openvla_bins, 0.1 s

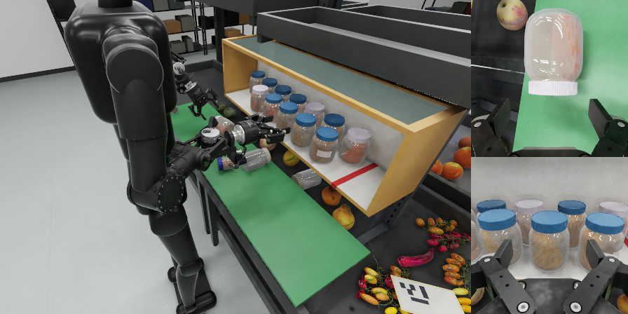R 154 -113 814, 86 -26 44, 51 53 -68, 86. L -117 -216 1203, 55 68 49, -69 70 -18, 86. Camera 769, -1 -78 -63

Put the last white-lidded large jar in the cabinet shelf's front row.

127 127 128 128 128 128 255 127 129 128 128 128 130 255
